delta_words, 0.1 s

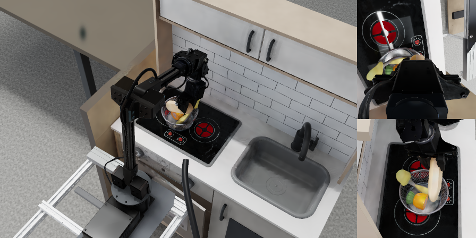R 22 893 720, -17 96 -23, -68 -29 -67, 23. Camera 1007, 0 80 60, 100 0 0

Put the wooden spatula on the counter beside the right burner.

R right 2 up 3 near 1 tipaway 0 close 23
